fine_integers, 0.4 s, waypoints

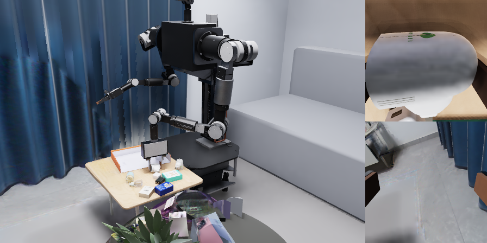R 476 -471 249, 93 0 -36, -12 -95 -30, 74. L 416 189 21, 0 0 -100, -99 15 0, 57. Base. Camera 1196 1642 898, -52 -78 -34, -83 55 0
47649,-47109,24879,-24194,4080,-16539,7400,41590,18904,2138,20517,-23790,-4,5697,0,0,0

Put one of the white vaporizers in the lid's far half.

47647,-47111,24880,-24195,4081,-16538,7400,42365,15213,4246,20517,-23790,-4,5290,0,1,16
